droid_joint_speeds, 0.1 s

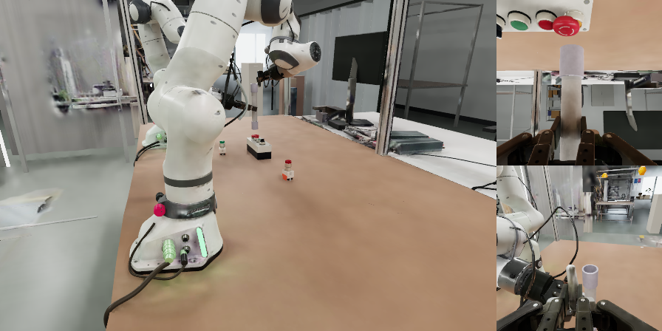R joints 17 27 35 -98 76 133 -113, 400 147 363, -27 91 -30, 96 29 1, 14. L joints -8 -14 -51 -161 108 127 24, 397 247 218, 96 3 -28, -3 100 0, 27. Camera -50 -1213 454, 26 91 -33, 96 -28 -1

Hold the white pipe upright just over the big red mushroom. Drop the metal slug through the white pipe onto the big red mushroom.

[0.00, 0.00, 0.00, -0.01, 0.00, 0.00, -0.01, 1.00, -0.02, 0.02, 0.02, 0.01, 0.00, -0.02, 0.00, 0.99]
